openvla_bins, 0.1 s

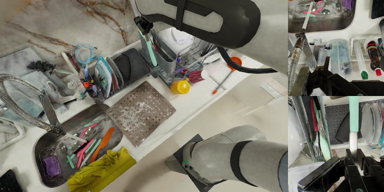R 6 -273 574, -25 18 95, -85 43 -31, 16. L -450 237 352, -29 4 96, -83 49 -28, 88. Camera 1014, 0 -44 -90

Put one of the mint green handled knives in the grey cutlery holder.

134 120 131 132 127 126 0 128 128 128 128 128 128 254
